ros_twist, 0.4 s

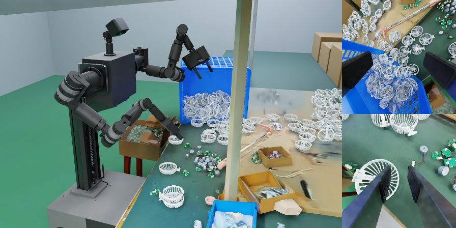R 387 76 65, 46 45 -77, 71 -70 1, 26. L 456 373 382, 55 -2 -83, -55 -75 -35, 86. Camera 959 -1611 856, -33 88 -34, 94 35 0

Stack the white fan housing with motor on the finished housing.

right_twist: {linear: {x: -0.005, y: 0.002, z: -0.013}, angular: {x: 0.01, y: -0.02, z: 0.00}}
right_gripper: {position: 0.026}
left_twist: {linear: {x: 0.000, y: 0.000, z: 0.000}, angular: {x: 0.00, y: 0.00, z: 0.00}}
left_gripper: {position: 0.086}
